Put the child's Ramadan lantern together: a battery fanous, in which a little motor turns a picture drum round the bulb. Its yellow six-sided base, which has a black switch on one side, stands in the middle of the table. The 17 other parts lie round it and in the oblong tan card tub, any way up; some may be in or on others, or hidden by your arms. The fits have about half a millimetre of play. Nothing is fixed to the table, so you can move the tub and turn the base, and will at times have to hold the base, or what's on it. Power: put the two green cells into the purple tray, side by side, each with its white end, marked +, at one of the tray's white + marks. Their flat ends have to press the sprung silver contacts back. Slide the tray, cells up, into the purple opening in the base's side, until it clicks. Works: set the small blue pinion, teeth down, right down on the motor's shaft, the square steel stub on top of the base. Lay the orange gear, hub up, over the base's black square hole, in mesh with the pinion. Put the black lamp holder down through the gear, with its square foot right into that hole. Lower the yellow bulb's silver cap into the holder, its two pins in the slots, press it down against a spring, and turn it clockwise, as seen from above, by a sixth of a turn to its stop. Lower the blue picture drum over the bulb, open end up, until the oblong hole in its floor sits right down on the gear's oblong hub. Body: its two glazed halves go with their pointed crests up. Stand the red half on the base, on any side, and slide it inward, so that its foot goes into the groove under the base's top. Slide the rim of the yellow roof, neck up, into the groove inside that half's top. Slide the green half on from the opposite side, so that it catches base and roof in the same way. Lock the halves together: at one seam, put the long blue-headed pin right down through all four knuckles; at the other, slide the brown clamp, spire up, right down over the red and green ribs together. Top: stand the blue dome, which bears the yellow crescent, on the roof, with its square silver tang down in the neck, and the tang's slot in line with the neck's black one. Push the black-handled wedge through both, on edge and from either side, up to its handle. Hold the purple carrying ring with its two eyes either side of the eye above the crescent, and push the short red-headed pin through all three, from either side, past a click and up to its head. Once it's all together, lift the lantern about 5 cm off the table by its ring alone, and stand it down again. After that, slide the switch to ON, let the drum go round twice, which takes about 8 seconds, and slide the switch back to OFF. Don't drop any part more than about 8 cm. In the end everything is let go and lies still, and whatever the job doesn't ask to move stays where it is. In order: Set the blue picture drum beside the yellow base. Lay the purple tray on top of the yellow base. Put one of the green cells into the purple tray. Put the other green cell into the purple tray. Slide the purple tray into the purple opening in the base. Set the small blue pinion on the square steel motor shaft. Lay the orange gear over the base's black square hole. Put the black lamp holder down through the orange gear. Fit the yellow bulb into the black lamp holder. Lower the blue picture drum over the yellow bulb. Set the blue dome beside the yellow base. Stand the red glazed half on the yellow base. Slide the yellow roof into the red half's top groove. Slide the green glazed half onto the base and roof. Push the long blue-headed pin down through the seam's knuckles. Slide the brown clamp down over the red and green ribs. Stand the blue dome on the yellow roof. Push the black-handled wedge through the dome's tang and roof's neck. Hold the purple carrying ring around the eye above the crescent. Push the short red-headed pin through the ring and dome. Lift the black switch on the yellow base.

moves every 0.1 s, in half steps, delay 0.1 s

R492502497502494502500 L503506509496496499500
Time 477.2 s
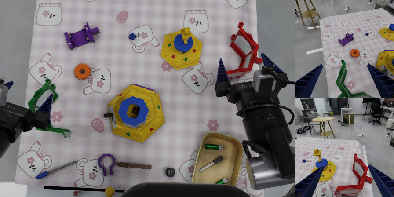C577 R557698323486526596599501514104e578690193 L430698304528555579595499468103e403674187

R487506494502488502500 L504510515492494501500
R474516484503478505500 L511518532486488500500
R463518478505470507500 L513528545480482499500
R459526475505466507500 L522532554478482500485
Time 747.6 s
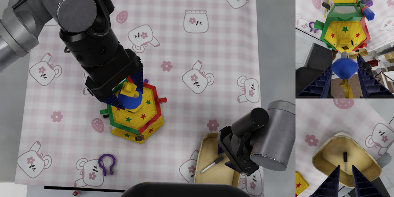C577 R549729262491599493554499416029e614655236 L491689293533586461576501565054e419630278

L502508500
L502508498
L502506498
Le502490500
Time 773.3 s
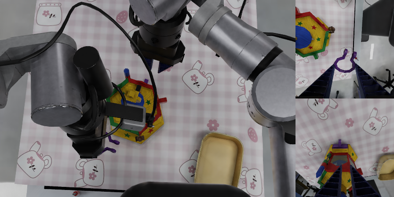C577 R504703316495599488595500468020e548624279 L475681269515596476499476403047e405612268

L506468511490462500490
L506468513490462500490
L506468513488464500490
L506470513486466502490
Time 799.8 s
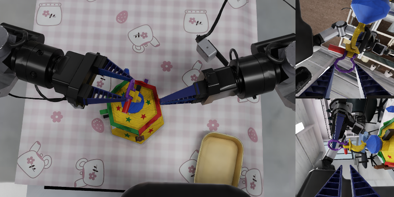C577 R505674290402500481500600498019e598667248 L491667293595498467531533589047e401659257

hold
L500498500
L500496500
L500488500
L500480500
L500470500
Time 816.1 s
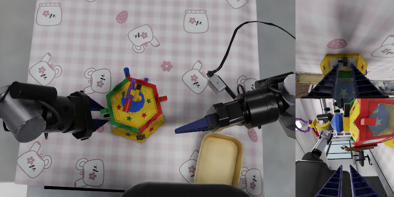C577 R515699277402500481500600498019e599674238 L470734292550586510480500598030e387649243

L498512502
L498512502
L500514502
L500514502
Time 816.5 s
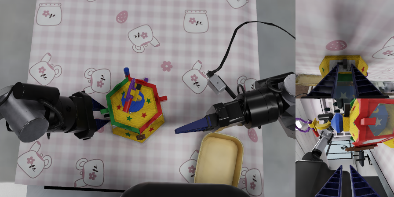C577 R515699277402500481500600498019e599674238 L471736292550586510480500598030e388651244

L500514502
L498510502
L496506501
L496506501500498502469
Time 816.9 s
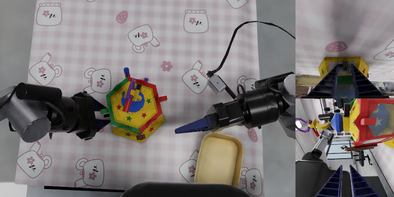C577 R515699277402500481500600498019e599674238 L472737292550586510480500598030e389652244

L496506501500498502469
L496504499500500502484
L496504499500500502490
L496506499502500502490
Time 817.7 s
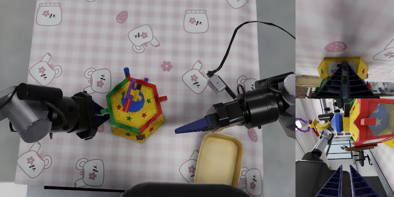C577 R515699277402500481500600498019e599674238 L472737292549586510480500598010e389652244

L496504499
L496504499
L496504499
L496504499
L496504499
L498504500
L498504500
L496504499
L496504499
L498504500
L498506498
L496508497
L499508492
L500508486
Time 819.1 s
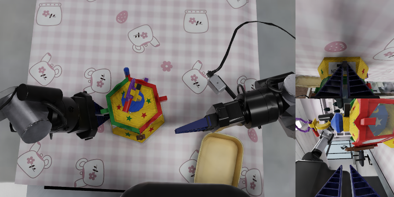C577 R515699277402500481500600498019e599674238 L472737292549586511480499598010e389652244

L500508486
L501508482
L501508480
L502508478
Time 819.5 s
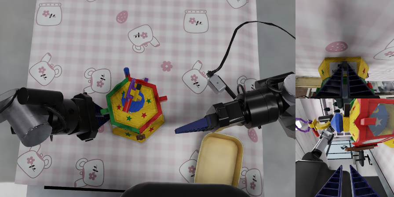C577 R515699277402500481500600498019e599674238 L472737291549586512479498598010e388652243

L501508480
L501508482
L501508480
L501508482
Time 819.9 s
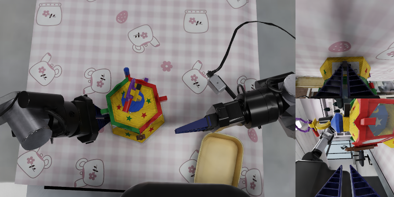C577 R515699277402500481500600498019e599674238 L472737290549586512479498598010e388652243

L500508486
L500508488
L500508488
L500508488
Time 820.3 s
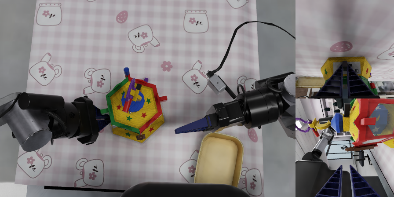C577 R515699277402500481500600498019e599674238 L472737289549586512479498598010e388652243

L500508488
L500508488
L500508488
L500508488
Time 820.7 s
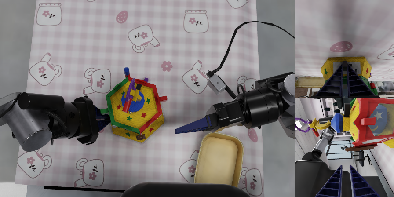C577 R515699277402500481500600498019e599674238 L472737289549586512479498598010e388652243

L500508488
L500508488
L500508488
L500508488
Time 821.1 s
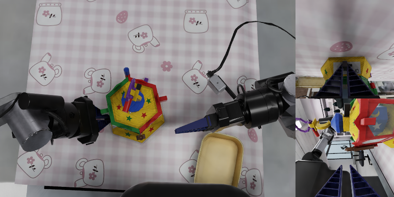C577 R515699277402500481500600498019e599674238 L472737289549586512479498598010e388652243

L500508488
L500508488
L500508488
L500508488
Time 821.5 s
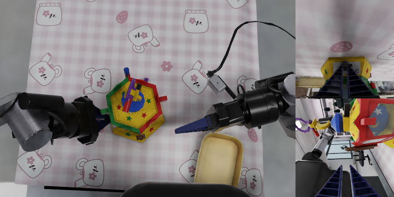C577 R515699277402500481500600498019e599674238 L472737289549586512479498598010e388652243

L500508488
L500508488
L500508488
L500508488
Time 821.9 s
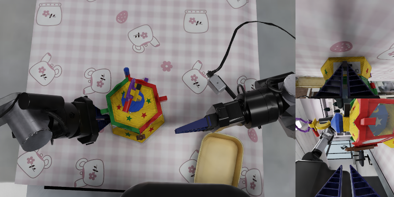C577 R515699277402500481500600498019e599674238 L472737289549586512479498598010e388652243

L500508488
L500508488
L500508486
L501508482
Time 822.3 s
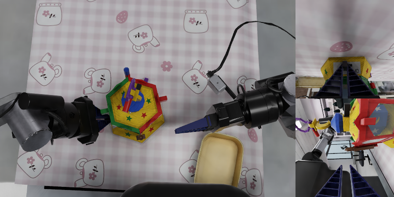C577 R515699277402500481500600498019e599674238 L472737289549586512479498598010e388652242

L501508484
L498508486
L498508486
L498508486
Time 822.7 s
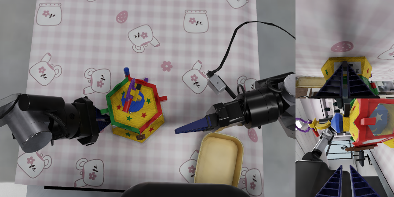C577 R515699277402500481500600498019e599674238 L472737289549586512479498598010e388652242

L498508486
L500508486
L500508486
L498508486
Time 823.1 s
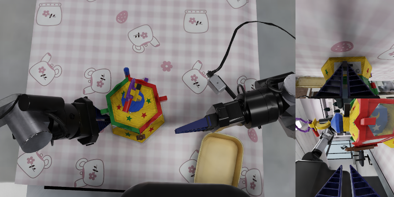C577 R515699277402500481500600498019e599674238 L472737289549586512479498598010e388652242

L498508486
L498508486
L498508486
L498508486
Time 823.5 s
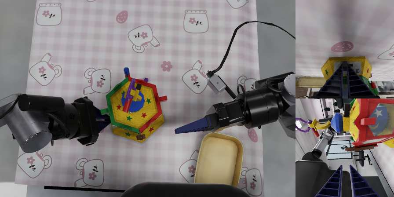C577 R515699277402500481500600498019e599674238 L472737289549586512479498598010e388652242

L500508486
L500508486
L498508486
L498508486
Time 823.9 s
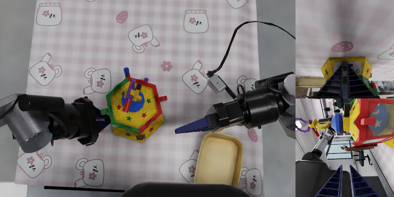C577 R515699277402500481500600498019e599674238 L472737289549586512479498598010e388652242

L498508486
L498508486
L498508486
L500508486
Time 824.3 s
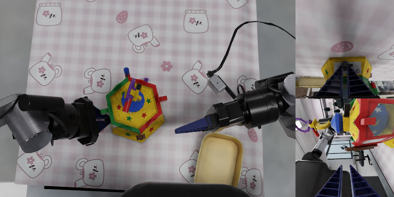C577 R515699277402500481500600498019e599674238 L472737289549586512479498598010e388652242

L500508486
L498508486
L498508486
L498508486
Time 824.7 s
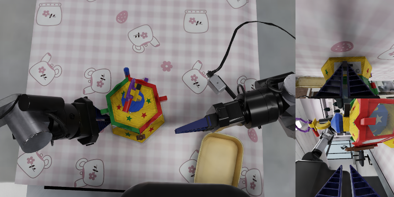C577 R515699277402500481500600498019e599674238 L472737289549586512479498598010e388652242

L498508486
L498508486
L498508486
L500508486
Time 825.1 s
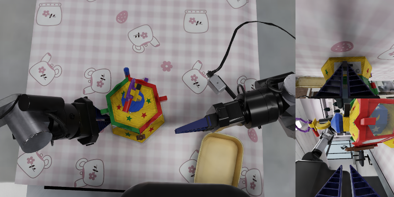C577 R515699277402500481500600498019e599674238 L472737289549586512479498598010e388652242

L500508486
L498508486
L498508486
L498508486
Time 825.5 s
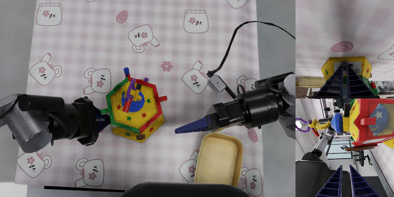C577 R515699277402500481500600498019e599674238 L472737289549586512479498598010e388652242

L498508486
L498508486
L498508486
L498508486
L500508486
L500508486
L498508486
L498508486
L498508486
L498508486
L498508486
L498508486
L498508486
L498508486
L498508486
L500508486
L500508486
L498508486
L498508486
L498508486
L498508486
L498508486
L498508486
L498508486
L498508488
L498508486
L500508486
L498508486
L498508486
L498508488
L498508486
L500508486
L498508486
L498508486
L498508488
L498508486
L500508486
L498508486
L498508486
L498508486
L498508486
L498508488
L498508486
L500508486
L498508486
L498508486
L498508488
L498508486
L500508486
L498508488
L498508486
L500508486
L498508488
L498508486
L500508486
L498508486
L498508486
L498508486
L498508488
L498508488
L500508486
L500508486
L498508486
L498508486
L498508486
L498508488
L498508486
L500508486
L498508488
L498508486
L500508486
L498508486
L498508486
L498508486
L498508486
L498508488
L498508488
L500508486
L500508486
L498508486
L498508486
L498508486
L498508486
L498508488
L498508488
L500508486
L500508486
L498508486
L498508486
L498508486
L498508488
L498508488
L500508486
L500508486
L498508486
L498508486
L498508489
L497508493
L496508499
L495508507
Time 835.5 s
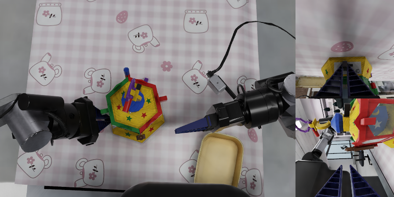C577 R515699277402500481500600498019e599674238 L472737289549586512480498598010e388652242

L494508511
L494508511
L495508505
L495508503
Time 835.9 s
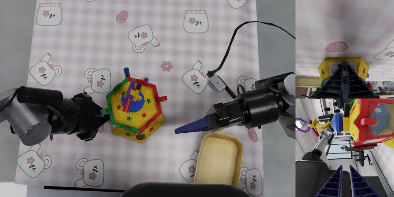C577 R515699277402500481500600498019e599674238 L472737292549586511480499598010e388652244

L495508503
L495508507
L495508507
L500500500
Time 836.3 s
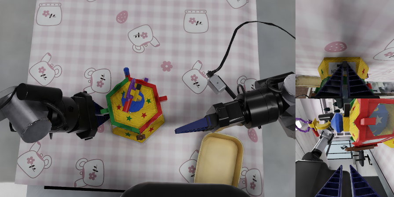C577 R515699277402500481500600498019e599674238 L472737292549586510480500598010e389652244

L500500500
L502500490
L502500490
L501500492
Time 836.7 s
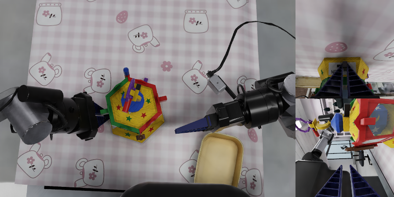C577 R515699277402500481500600498019e599674238 L472737292549587511479499598010e389652244

hold
hold
hold
hold
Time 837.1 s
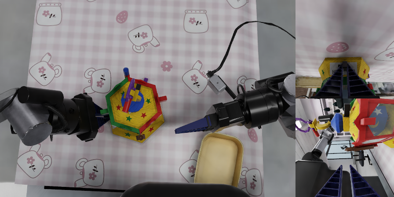C577 R515699277402500481500600498019e599674238 L472737291549587511480499598010e388652244

L500500502
L499500504
L497500506
L496500510
L497500508
L497500506
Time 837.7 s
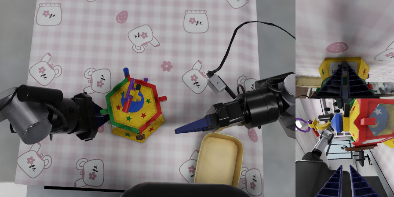C577 R515699277402500481500600498019e599674238 L472737291549587510480500598010e389652244

L499500506
L499500506
L497500506
L497500504
L497500504
L499500504
L499500504
L499500506
L497500506
L497500504
L499500504
L499500508
L496500512
L496500512
L496500510
L497500508
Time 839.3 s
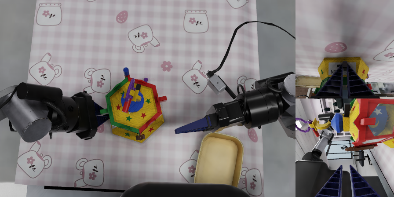C577 R515699277402500481500600498019e599674238 L472737292549587510480500598010e389652244

L497500508
L497500508
L499500508
L499500508
L497500508
L497500508
L497500508
L497500508
L497500508
L497500508
L497500508500500500519
L499500508500500500519
L499500506502500500514
L504496503
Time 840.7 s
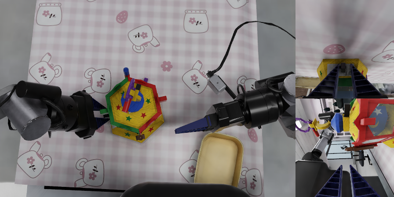C577 R515699277402500481500600498019e599674238 L471738293548587510480500598027e389652245

L504496501
L504498501
L504498501
L500492500
L498488500
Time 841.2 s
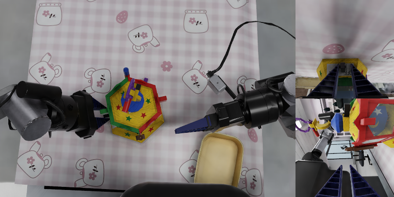C577 R515699277402500481500600498019e599674238 L471738293548587510480500598028e389651245

L490472498
L483460495
L482462497
L486466496
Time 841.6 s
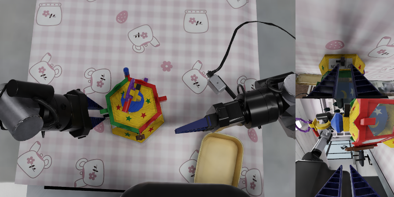C577 R515699277402500481500600498019e599674238 L468733293548587510480500598028e387648243

L494480497
L500492500
L504498499
L504498499
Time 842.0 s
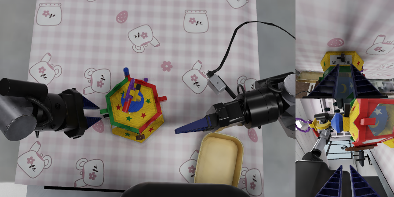C577 R515699277402500481500600498019e599674238 L466729292548587510480500598028e385644242

L504498501
L504498501
L504498499
L504498501
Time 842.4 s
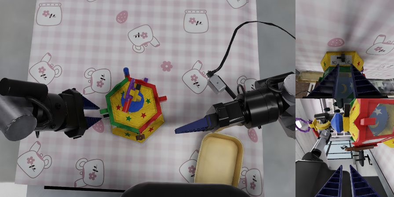C577 R515699277402500481500600498019e599674238 L466729292548587510480500598028e385644242

hold
L504498501
hold
hold
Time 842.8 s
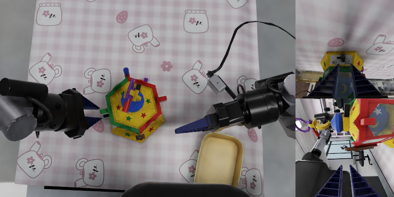C577 R515699277402500481500600498019e599674238 L466729292548587510480500598028e385644242

hold
hold
hold
hold
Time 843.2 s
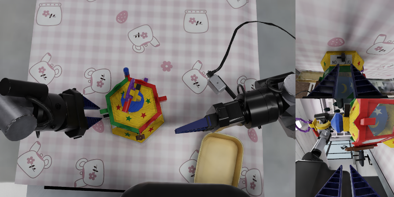C577 R515699277402500481500600498019e599674238 L466729292549587510480500598028e385644242

done
